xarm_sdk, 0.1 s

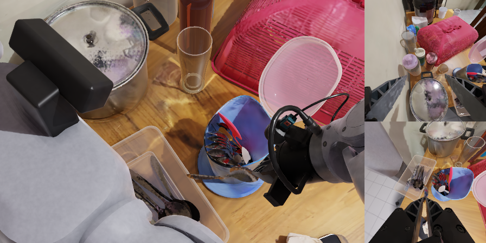R 246 -147 248, -20 47 -86, 97 20 -11, 3. L 353 293 419, 54 -17 -82, -27 -96 2, 83. Camera -38 -258 971, 33 32 -89, 70 -72 0
right.set_servo_cartesian([245.6, -146.5, 247.7, -172.6, -30.1, 98.0])
right.set_gripper_position(32)
left.set_servo_cartesian([352.9, 292.9, 419.3, 178.8, -34.6, -15.2])
left.set_gripper_position(850)

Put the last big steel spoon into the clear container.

right.set_servo_cartesian([201.5, -120.3, 190.6, -162.9, -45.0, 82.5])
right.set_gripper_position(0)
